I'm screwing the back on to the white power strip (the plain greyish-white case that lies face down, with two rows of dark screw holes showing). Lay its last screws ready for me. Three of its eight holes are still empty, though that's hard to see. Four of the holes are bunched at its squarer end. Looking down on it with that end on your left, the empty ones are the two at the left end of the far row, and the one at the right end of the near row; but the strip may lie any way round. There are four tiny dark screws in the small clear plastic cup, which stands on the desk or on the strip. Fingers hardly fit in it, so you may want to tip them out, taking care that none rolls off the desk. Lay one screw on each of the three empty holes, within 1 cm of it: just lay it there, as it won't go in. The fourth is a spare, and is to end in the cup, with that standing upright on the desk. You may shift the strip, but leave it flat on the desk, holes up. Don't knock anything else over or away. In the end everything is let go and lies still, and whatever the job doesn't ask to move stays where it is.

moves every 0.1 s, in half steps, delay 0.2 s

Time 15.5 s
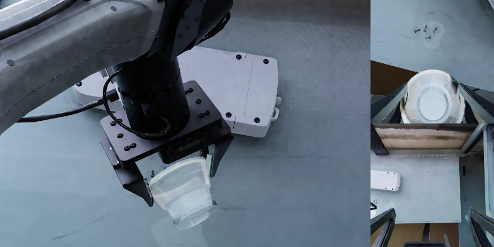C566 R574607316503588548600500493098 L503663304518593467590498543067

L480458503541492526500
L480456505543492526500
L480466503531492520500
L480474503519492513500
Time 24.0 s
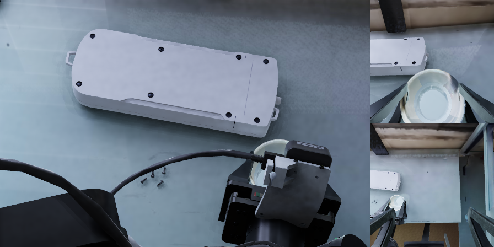C566 R574607316503588548600500493098 L532670314518539590598502480067

hold
hold
L500502498500500502525
L500504498500500502525
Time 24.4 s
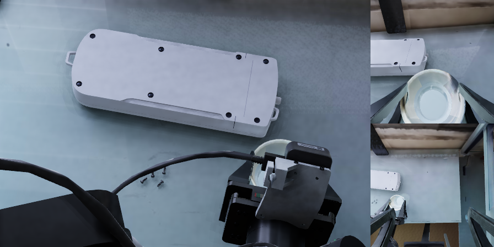C566 R574607316503588548600500493098 L532670314518538591598502480067

L500502498500500502514
hold
hold
hold
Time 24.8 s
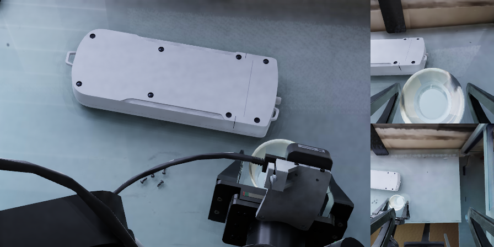C566 R574607316503588548600500493098 L532671314518538591598502479091

L498484496
L498468492
L497436488
L499402488
L486398491490506499500
L470416494478514507500
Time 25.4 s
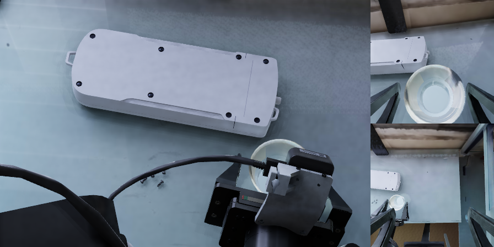C566 R574607316503588548600500493098 L531669312518540590597506478091

L444458491467522520500
L427490486458528528500
L413514481454532535495
L411524473452536537495
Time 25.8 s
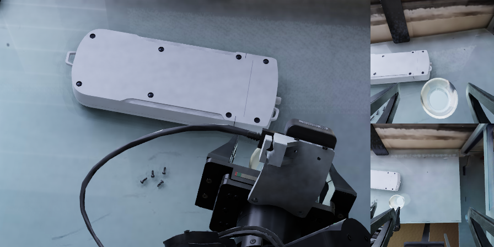C566 R574607316503588548600500493098 L527655312522546586596505473091

L414522469452538535494
L414520465452540533494
L414518463450540533494
L414516461450540531494
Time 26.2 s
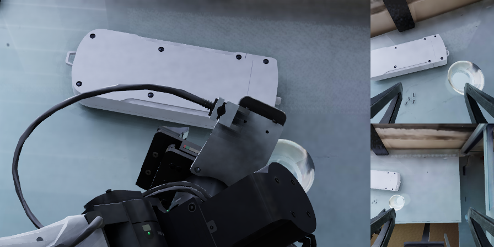C566 R574607316503588548600500493098 L513655311523565573591513460084

L416516459448540531494
L420508457450542527494
L436506462451542525494
L448504467453542521494
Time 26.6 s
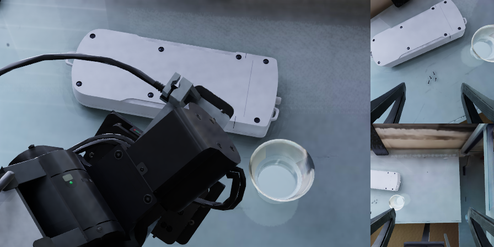C566 R574607316503588548600500493098 L498658310518583553582518445076

L467518474453542521494
L481534481451542521494
L499544486455538520494
L511538491461532514494
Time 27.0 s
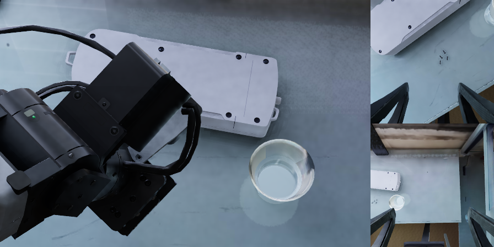C566 R574607316503588548600500493098 L488661309511594532570516430068

L518526495469526508494
L518514497476518503494
L514508497480514501494
L512504495482510499494
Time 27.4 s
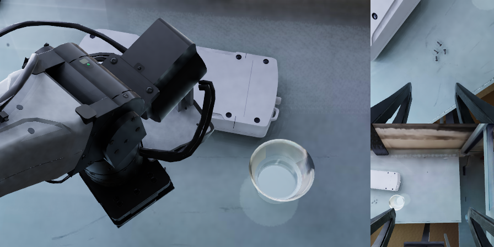C566 R574607316503588548600500493098 L489670309502599513557510418059

L510504497484508499494
L510504497484506499494
L510504497484506499494
L510504497484506499494
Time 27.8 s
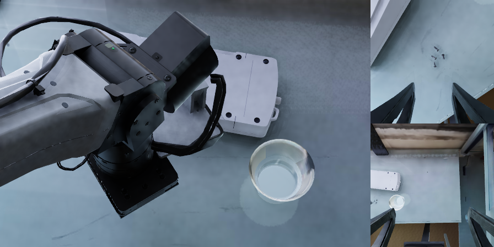C566 R574607316503588548600500493098 L490673310499600508552507415051

L508502494484504499494
L506496492486502497494
L507490490490500495494
L505488490490498493494
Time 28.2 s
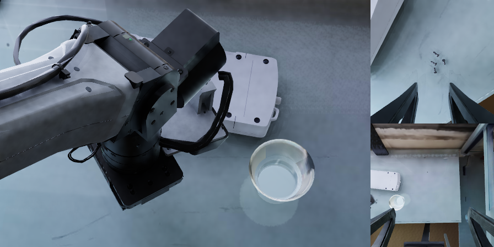C566 R574607316503588548600500493098 L491676311496600504548505413042

L505486490492498494494
L505486490492498494494
L505486490492498494494
L505486490492498494494
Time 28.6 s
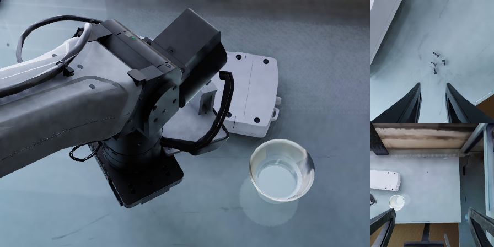C566 R574607316503588548600500493098 L491676311496600503548505412034

L505486490492498494494
L504488492492498494494
L506488496496498496494
L504492498498498498494
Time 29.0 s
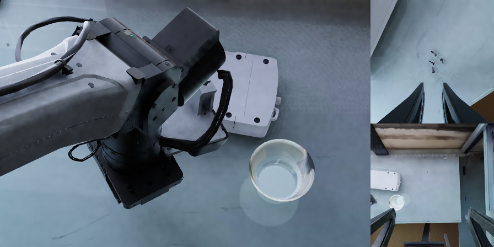C566 R574607316503588548600500493098 L491675310497600501548502412025

L502494498498498498495
L502494498
L502496498
L502496500
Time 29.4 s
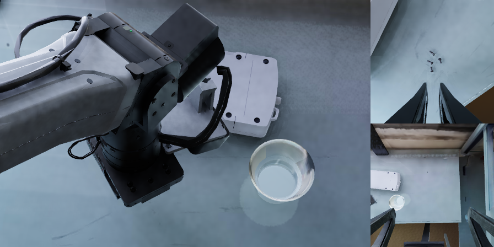C566 R574607316503588548600500493098 L491675310498600499549501413018

L502496500
L502496500
L502496500
L502496502
L502496502
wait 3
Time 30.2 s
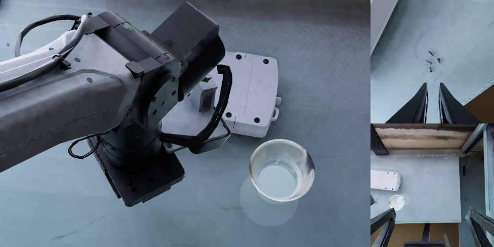C566 R574607316503588548600500493098 L491674310499600499549500413018

hold
L504510502
L510518505498500498500
L514526507
L514528507
L514528509
L513526511
L511528511
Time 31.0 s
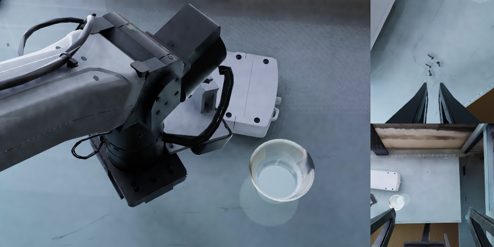C566 R574607316503588548600500493098 L492676310499600498549499413018

L511528511
L511528511
L510524509
L508520506
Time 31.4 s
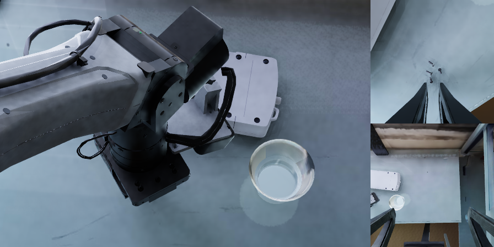C566 R574607316503588548600500493098 L493679311499600498549499413018

L506516504
L506514502
L504514502
L504512500
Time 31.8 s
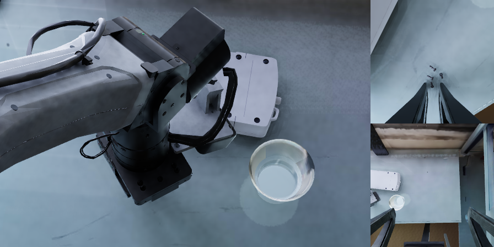C566 R574607316503588548600500493098 L494680312500600498549499413018

L504510500
L502510500
L502510500
L502508498
L502508498
L502508498
L502508498
L502508498
L502508500
L500506500
L500506500
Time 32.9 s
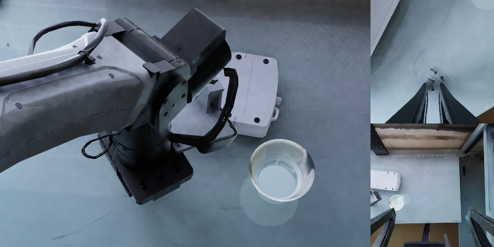C566 R574607316503588548600500493098 L494681312500600498549499413018

L500506500
L500506500
L500506500
L502506500
L500506498
L500506498
L500506498
L498506498
L494508494496500504500
L491510489494500506500
L490508491496500506495
L492510492496500506495
L492508492496500504494
L491508489496500504495
